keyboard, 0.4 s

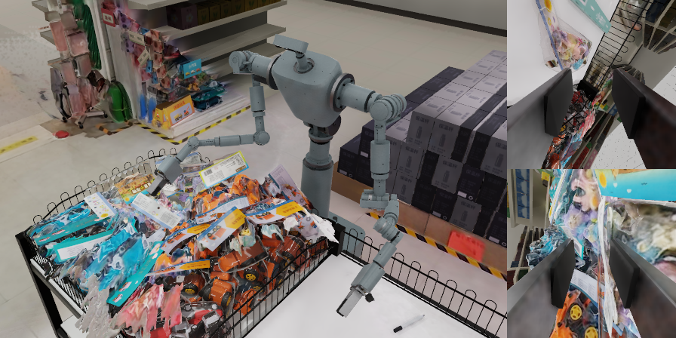R -463 1236 1622, -58 48 -65, 10 84 53, 35. L 291 1197 934, -64 50 -59, -1 -77 -64, 40. Camera 1458, 0 56 83, 100 0 0

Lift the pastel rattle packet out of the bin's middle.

R> f2 w1
